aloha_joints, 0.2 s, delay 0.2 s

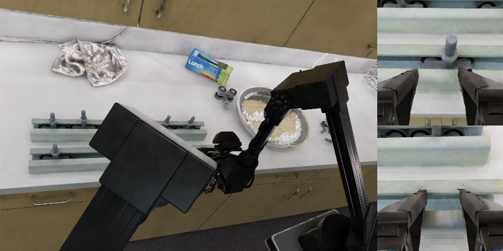R joints 27 50 46 32 -63 4, 387 -211 50, 83 -12 -54, -15 -99 0, 33. L joints -53 45 24 -61 -43 24, 385 -21 79, 81 -11 -58, -15 -99 -2, 40. Camera 29 193 710, 51 -46 -73, -37 -88 30
[-0.932, 0.780, 0.415, -1.063, -0.745, 0.423, 0.62, 0.475, 0.874, 0.804, 0.561, -1.094, 0.074, 0.50]

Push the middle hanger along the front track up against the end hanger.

[-0.892, 0.847, 0.303, -1.052, -0.709, 0.462, 0.61, 0.469, 0.891, 0.808, 0.560, -1.069, 0.084, 0.52]
